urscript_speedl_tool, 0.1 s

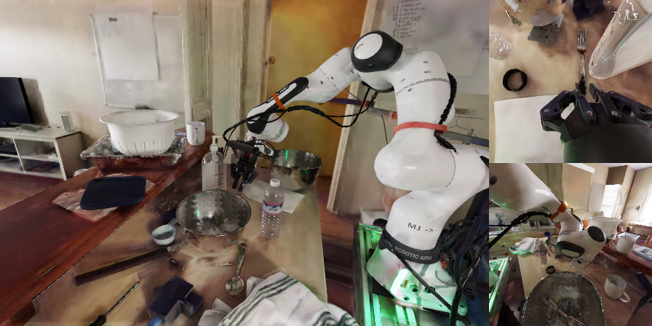R -9 466 869, -31 87 -37, -77 0 63, 32. Camera 505, 2 38 93, 100 -4 0

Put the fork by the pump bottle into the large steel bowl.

speedl(in_tool([0.001, 0.004, 0.025, 0.00, 0.00, 0.00]), a=5)
rq_move(161)
